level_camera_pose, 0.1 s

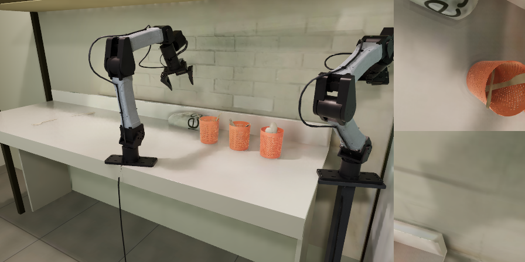R 606 172 1048, 15 53 83, 98 1 -19, 98. L -72 215 1255, 29 91 31, 96 -27 -13, 98. Camera 478, 0 33 94, 100 1 0
R651543512515553583598501481098 L482554564529591531596473487098

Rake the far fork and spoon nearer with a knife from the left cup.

L494558556531592526595468500098
